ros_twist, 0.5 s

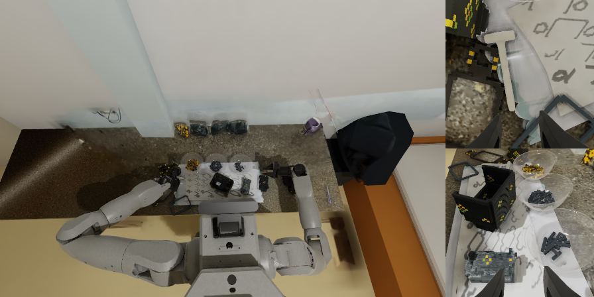R 465 -259 198, 16 90 -40, 98 -18 0, 31. L 427 306 138, 26 -11 -96, -42 -91 -1, 29. Camera 31 24 1465, 43 -2 -90, -4 -100 0

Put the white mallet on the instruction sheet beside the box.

right_twist: {linear: {x: 0.000, y: 0.000, z: 0.000}, angular: {x: 0.00, y: 0.00, z: 0.00}}
right_gripper: {position: 0.031}
left_twist: {linear: {x: 0.013, y: 0.028, z: -0.072}, angular: {x: -0.02, y: 0.00, z: 0.14}}
left_gripper: {position: 0.031}
